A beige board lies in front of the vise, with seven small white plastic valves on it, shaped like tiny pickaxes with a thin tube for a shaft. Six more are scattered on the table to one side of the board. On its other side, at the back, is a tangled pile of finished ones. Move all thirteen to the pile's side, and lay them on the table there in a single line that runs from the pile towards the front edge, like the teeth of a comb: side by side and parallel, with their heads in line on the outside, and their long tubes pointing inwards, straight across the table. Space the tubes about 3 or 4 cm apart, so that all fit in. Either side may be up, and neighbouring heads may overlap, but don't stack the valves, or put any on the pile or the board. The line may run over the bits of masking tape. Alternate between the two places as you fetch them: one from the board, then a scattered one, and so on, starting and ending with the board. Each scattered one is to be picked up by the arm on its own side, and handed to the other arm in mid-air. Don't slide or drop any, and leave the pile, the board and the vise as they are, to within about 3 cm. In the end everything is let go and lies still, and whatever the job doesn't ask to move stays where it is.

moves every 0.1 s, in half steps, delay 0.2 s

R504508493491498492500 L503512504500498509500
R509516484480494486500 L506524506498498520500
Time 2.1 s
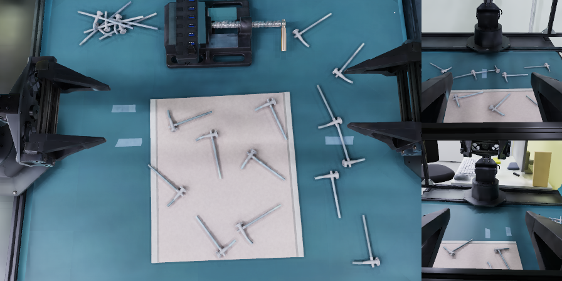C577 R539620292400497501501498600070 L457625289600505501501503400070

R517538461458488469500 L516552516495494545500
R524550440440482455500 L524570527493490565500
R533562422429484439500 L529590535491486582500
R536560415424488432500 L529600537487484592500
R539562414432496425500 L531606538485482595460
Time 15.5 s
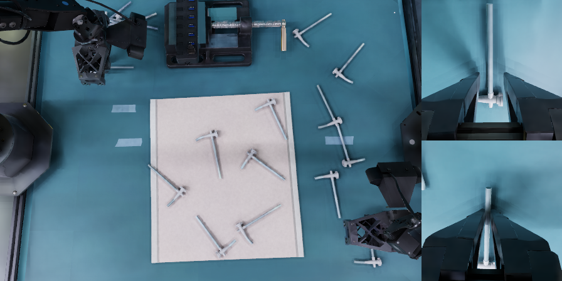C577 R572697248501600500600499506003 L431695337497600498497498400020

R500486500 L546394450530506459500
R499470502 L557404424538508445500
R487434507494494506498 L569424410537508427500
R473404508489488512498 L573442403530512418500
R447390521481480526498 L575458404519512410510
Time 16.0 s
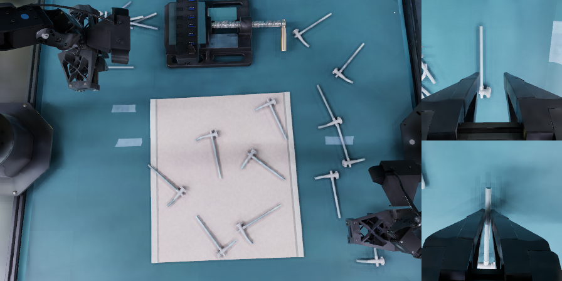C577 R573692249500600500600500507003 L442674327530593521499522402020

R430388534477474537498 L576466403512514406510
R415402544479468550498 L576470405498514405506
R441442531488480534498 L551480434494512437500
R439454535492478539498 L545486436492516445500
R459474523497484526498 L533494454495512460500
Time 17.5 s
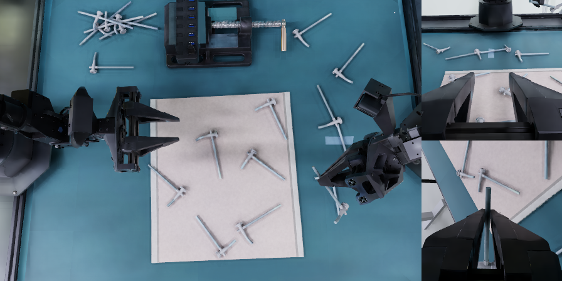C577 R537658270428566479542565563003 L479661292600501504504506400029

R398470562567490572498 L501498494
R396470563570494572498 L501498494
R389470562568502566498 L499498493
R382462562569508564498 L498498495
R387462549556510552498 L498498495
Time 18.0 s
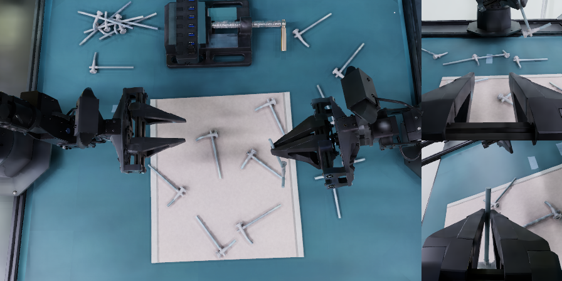C577 R513652283403523492500531595003 L481661292600499503503505400029

R398466539542510540498 L500498496
R423474527523508524498
R444480519510506515498
R467484514504504509498
R480484514502504508498
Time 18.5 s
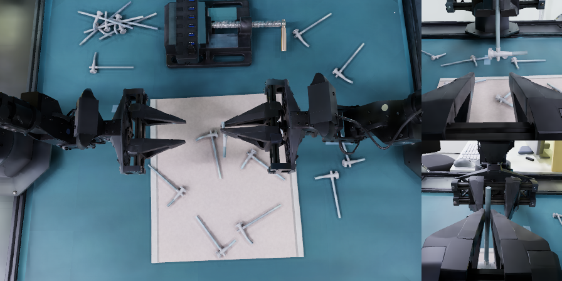C577 R496648288400500499499501600003 L481660291600498502503505400029

R489486512501502507498
R490486513502502505498
R492486514502504505498
R491486511500504504498
R495490509
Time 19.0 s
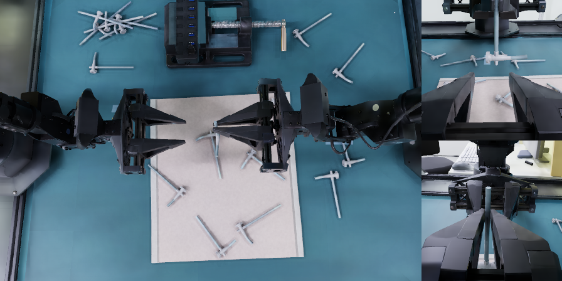C577 R494647289400499499499500600003 L481660291600498502502505400029

R496494507
R498496503
hold
hold
hold
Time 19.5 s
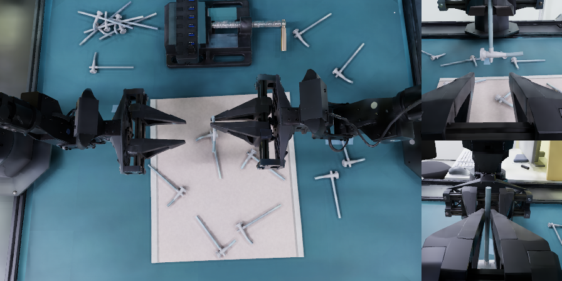C577 R493646290400497500500500600003 L481660291600498502502505400029

L510490499
L522478501
L545466502
L563460503497500501500
L560468504
L549476502
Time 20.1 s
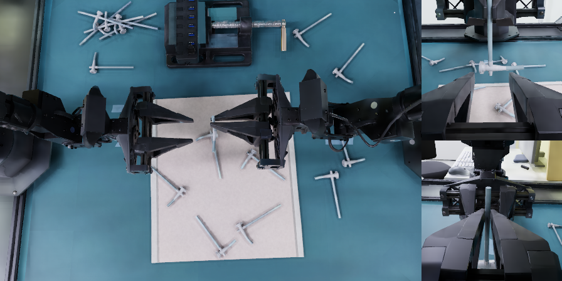C577 R493646290400497500500500600003 L486657291600499502502504400029

L536486502
L526494503
L516500500
L509502500
L504502500
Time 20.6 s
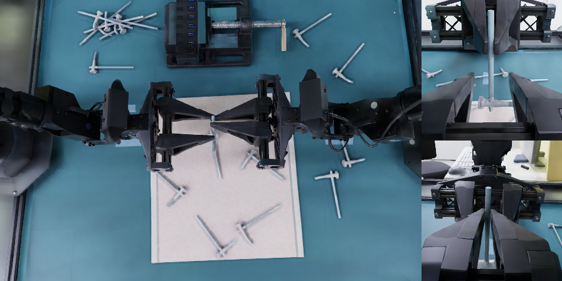C577 R493646290400497500500500600003 L495653291600499502502504400029

L504502500
L504502500500500500470
L504502500501500498470
L502502501500500500484
hold
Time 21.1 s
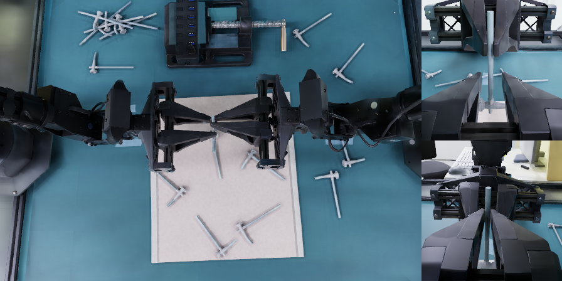C577 R493646290400497500500500600003 L495653291600499502502503400002

hold
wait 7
R500500500499500502519
R500500500500500500519
R500500500500500500513
hold
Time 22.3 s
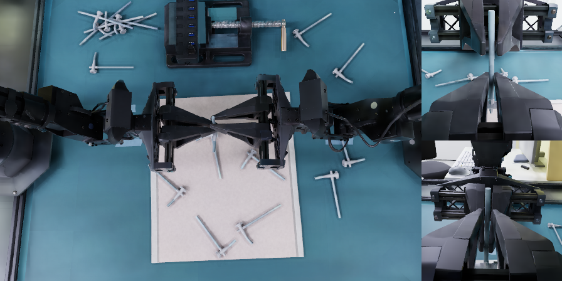C577 R493646290400497500500500600019 L496653291600499502502504400002

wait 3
R513504505497500496500 L485502503502498501498
R528506511494502494500 L470502504503498504498
R554516535475510479500 L436510516509494521498
R573526557460516466500 L407516530516490537498
R582536578445526455500 L388528552522486558498
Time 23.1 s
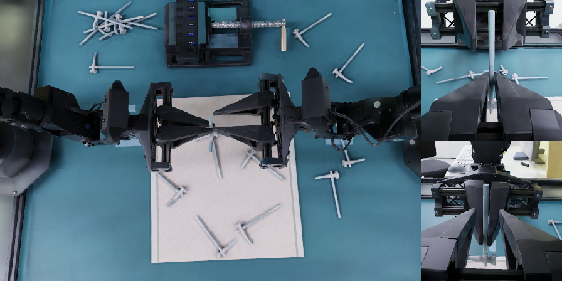C577 R495646291400500501501503600020 L493654291600502502502504400002

R584544591439534449500 L379538567524484576498
R581550592435542448500 L384544572522484583498
R556536559459530463500 L417536550512488560498
R554538556458532465500 L419536551510490563498
R558542565445544462510 L413536561505490576498
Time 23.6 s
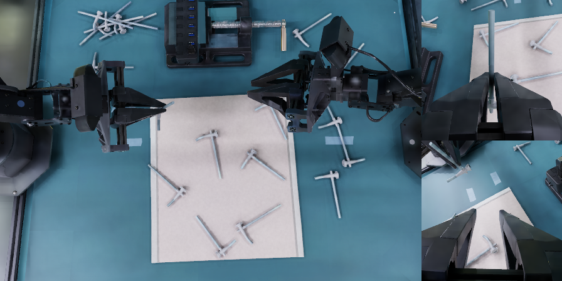C577 R512654311409538517534542584020 L468660303586548516505523403002

R565540587438558458510 L400538579503488592498
R563536593438566460505 L398538578492488592498
R560534589438570460500 L398540575484490590498
R559536591442574460500 L401546570473488584498
R559540591444578461500 L404552565465488579498
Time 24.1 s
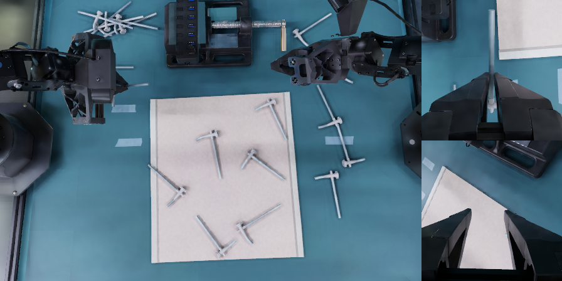C577 R524663325432569525572557541030 L450668316545587520496524403002

R559540591445582462500 L426556550468490557498
R560540589448584462500 L447560537473492540498
R560540589451586461500 L473572519484496521498
R557538587453586462500 L489584508492498509498
R551532577460576466500 L496578500
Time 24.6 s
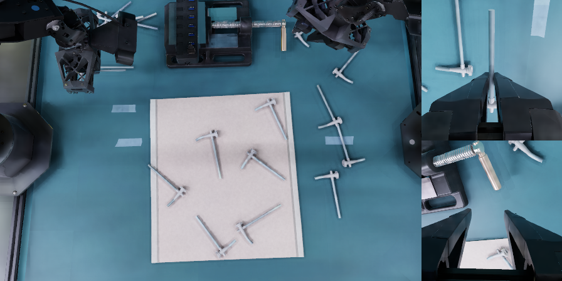C577 R539673346475595517584531456030 L432682328499600500497500400002

R545526567467566470500 L493568496
R530518544478546478500 L492552493
R520510530486530485500 L491540492
R510502515493514492500 L489530491
R506498506497506496500 L491522492
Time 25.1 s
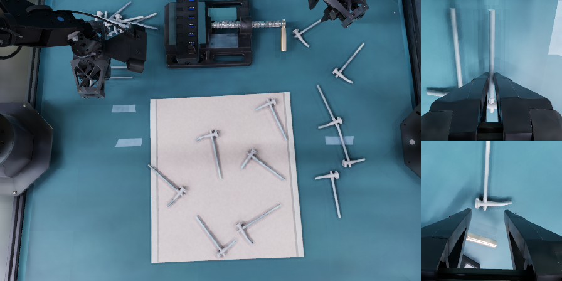C577 R548679359498600500557501418030 L433694329499600500498500400002

R503498504 L491514492
R503498504 L489510491
L489508491
L489508491
L489508491
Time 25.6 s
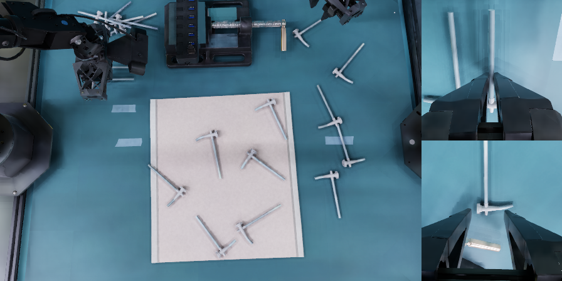C577 R548679359499600499555500417030 L433696329499600501498501400002

L492506493
L495502497
L497502498
hold
hold
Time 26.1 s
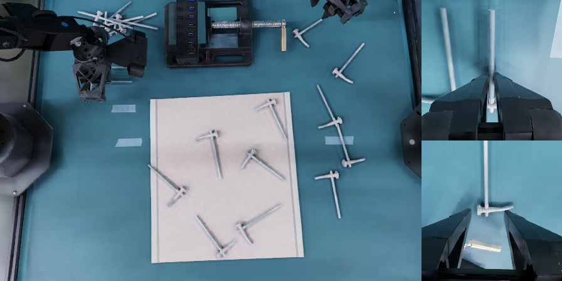C577 R549679360500600499555499416030 L432697328498600499497499400002

hold
L500500500500500500519
L500500500500500500519
L500500500500500500513
hold
hold
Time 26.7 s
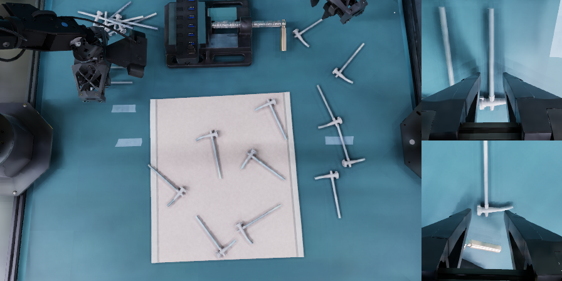C577 R549679360500600499555499416030 L432697328497600499498499400019

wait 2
L504484500500502500500
L507468499500504500500
L547440494502522497500
L586420494506540494500
L629426483505558491500
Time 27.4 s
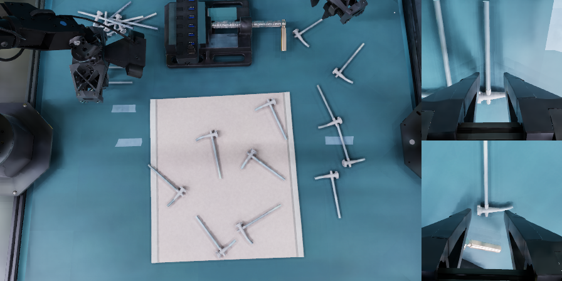C577 R549679360500600499555499416030 L431695327496600497496497400020

L650436479505566491500
L662456474505566491500
L667466473505564491500
L670474472505560491510
L670478472505558491510
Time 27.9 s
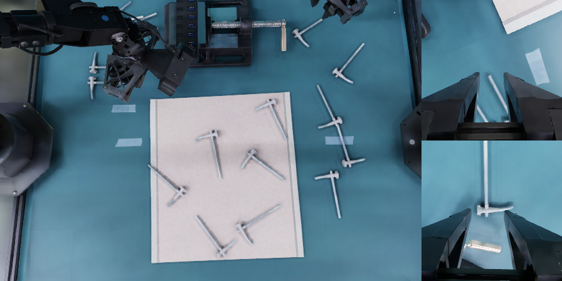C577 R549679360500600499555499416030 L462683323499600500449500414020

L670482472505556491506
L671484470506552490500
L670486467506550490500
L670484467506550490500
L651482468504542489500
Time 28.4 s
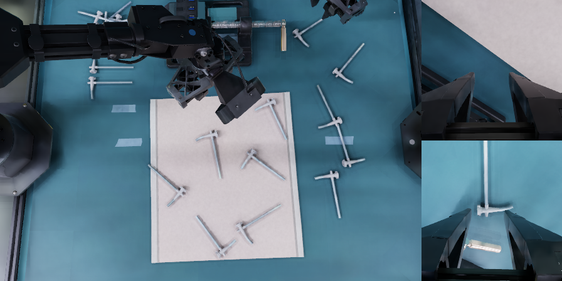C577 R549679360500600499555499416030 L497684318502600502418503443029

L631480471504536489500
L597474479503524490500
L569472484503516490500
L541466489503508490500
L526464491502504492500
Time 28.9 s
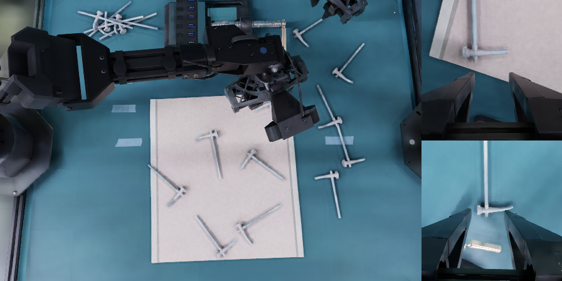C577 R549679360500600499555499416030 L521687313504600502407505464029

L518464492500502491500
L517464491500502491500
L517464491500502491500
L517464491501502489500
L512472491502502492500
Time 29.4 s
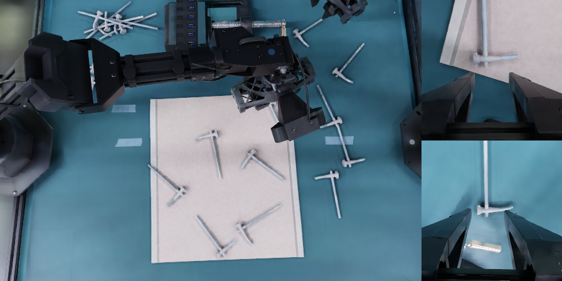C577 R549679360500600499555499416030 L523686313505600502406505465029

L508474493501502494500
L505474496
L503478499
L503484502
L502492501
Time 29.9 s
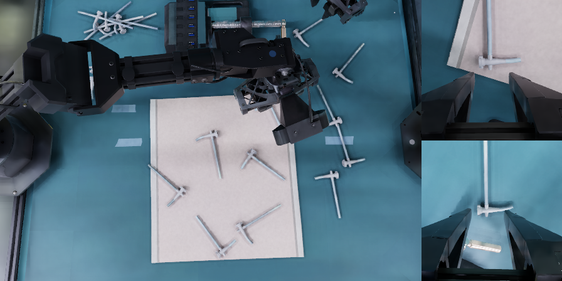C577 R549679360500600499555499416030 L524684312507600503406508466029

hold
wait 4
L504510493500500500494
L509518484500500500494
L512540475
L516566468
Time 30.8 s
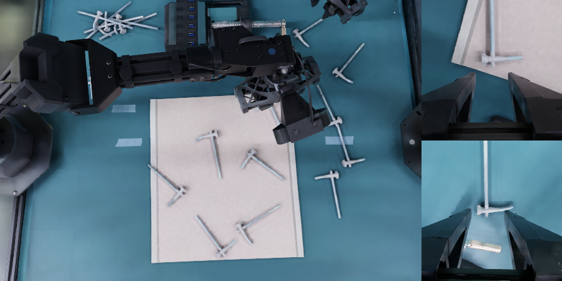C577 R549679360500600499555499416030 L525682312509600503406509467025

L510578474
L505576482
L501564494
L497558498499498506500
L495550497499498506500
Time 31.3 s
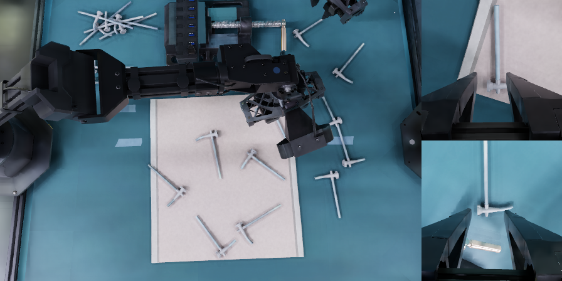C577 R549679360500600499555499416030 L528689307511599503406511468024

L494546499499498506500
L492542498499498506500
L492538498499498506500
L490538497498498508500
L489538499498498508500
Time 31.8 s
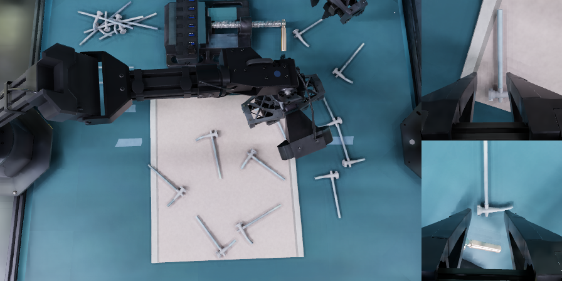C577 R549679360500600499555499416030 L529691307512599503406512468024

L488538498498498508500
L492524498
L494518499
L496514500
L497508501
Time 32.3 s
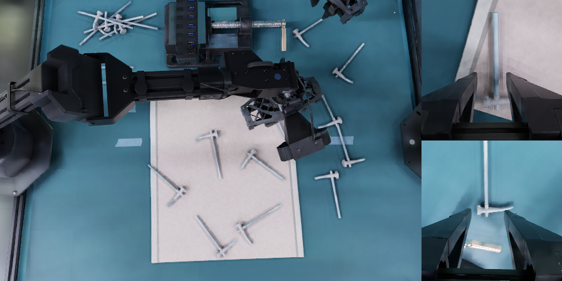C577 R549679360500600499555499416030 L528695307509600503406509467024

L498502499
hold
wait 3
L497502501500500500476
L497502501500500500476
L500498500500500500489
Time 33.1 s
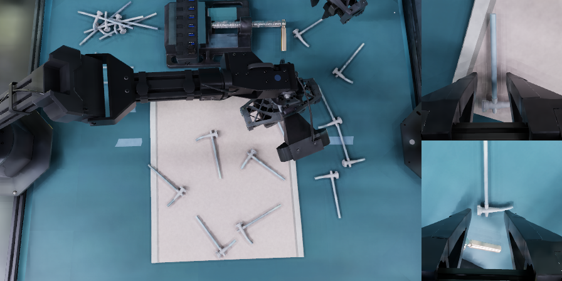C577 R549679360500600499555499416030 L528696307508600502406509467018

L504496500
R509514505 L503496502
R516530509 L503496502
R528560516498504499500 L501482503
R536586513497504496500 L499466502
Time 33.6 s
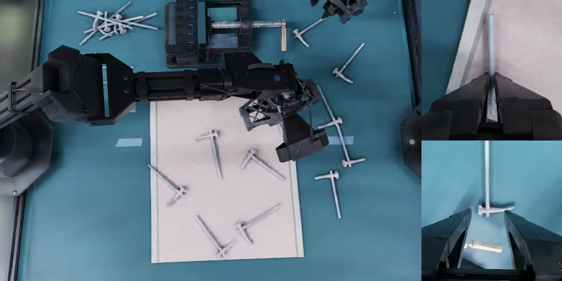C577 R549680361499600500555500416030 L527696307508600502406508467002

R530582508 L469436506501488498499
R521568503 L441404511502478497499
R514548496 L405394518504468493499
R512536495 L381406524504460493499
R510524494 L361432532503454495499
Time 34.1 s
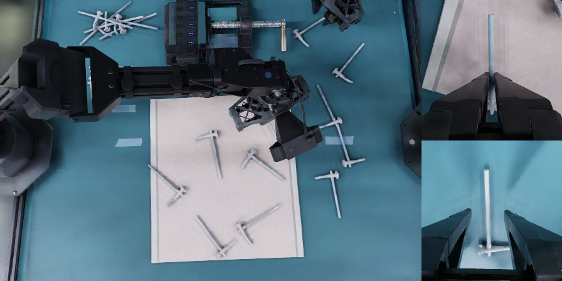C577 R553693364500600500553500415030 L519690306504600503409505459002

R508516493 L352452534505452496499
R507512495 L351468533505450496499
R510512494 L351478528505450496499
R510510494 L349486527504450497499
R510510494 L349492527504448497499
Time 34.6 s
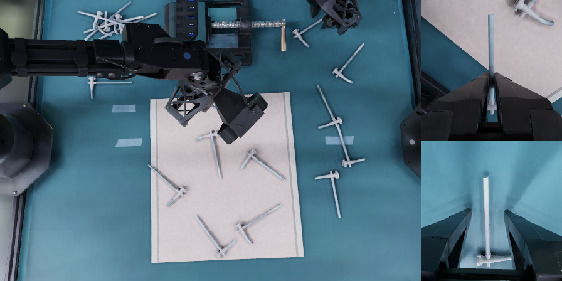C577 R553696364500600500553500415030 L484679312503600507434508425002

R508510493 L349498527504446497499
R508510493 L349502527504444497499
R507508495 L356508524504444497499
R505504498 L360512524503444499499
R503502499500502500471 L388520519503452499499
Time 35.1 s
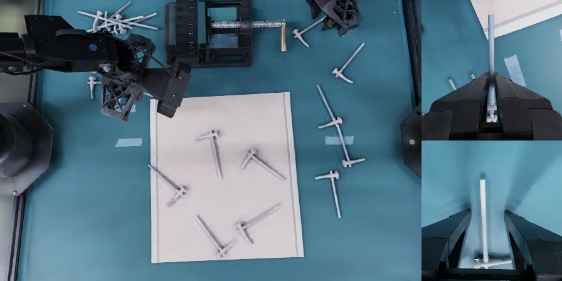C577 R554697363500600499553499415030 L450677316501599510472510405002

R501502498500502500471 L413526515502462501499
R500500500500500500485 L451544509501480503499
L477558508499492502499
L494566506
L497570505
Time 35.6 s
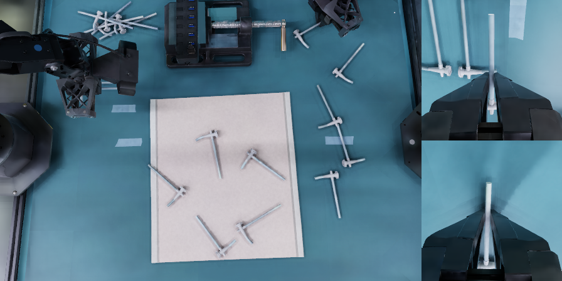C577 R554698363500600499553499415003 L433682319500599512497512401002

L496558503
L495546504498500503499
L494534503
L494526503
L495520502
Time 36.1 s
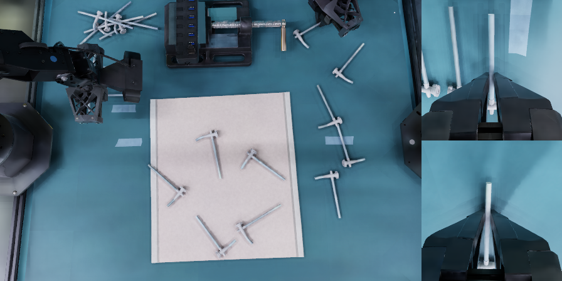C577 R554698363500600499553499415003 L433693319501599511498511401002

L496514503
L494510503
L495510502
L494510503
L494510503
L496506503
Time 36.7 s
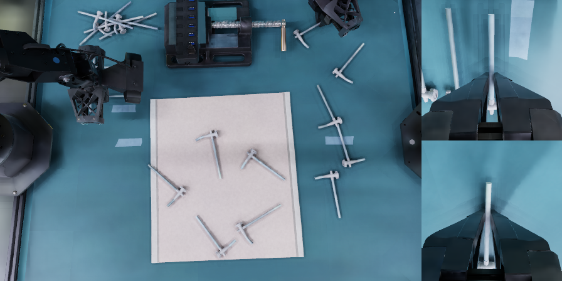C577 R554698363500600499553499415003 L433694319501599511498511401002

L497504501
hold
hold
hold
hold
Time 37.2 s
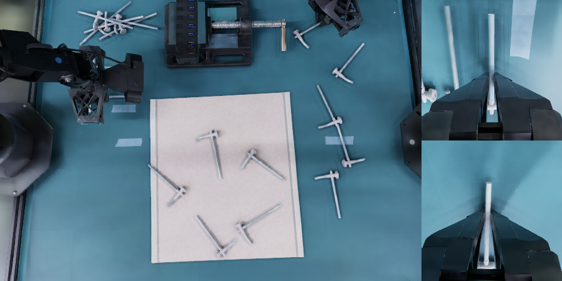C577 R554698363500600499553499415003 L432695319499599510498510401002

R498482499 L498500499498500499520
R498466499 L498500499498500499520
R488426489507486508498 L500486500500500500513
R474386481518472517498 L503470499
R457372455531448527499 L517428491508502486500
R446382428538428531499 L534394485514504471500
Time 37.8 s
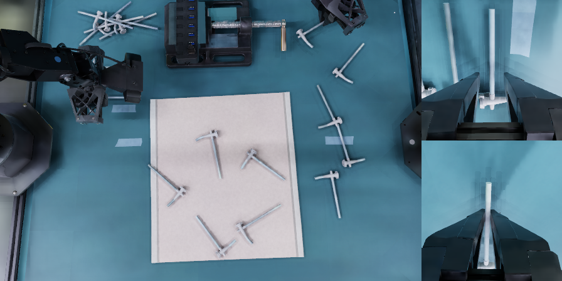C577 R555691362500600499557499418003 L431695319498600510498510400020

R436404414546416533499 L563382466518508439500
R436420409549412535499 L581388449518512419500
R436436406554410535499 L591414436512514401510
R436444406556412536499 L596434428507516394510
R435452404560414536499 L595450430498512393505
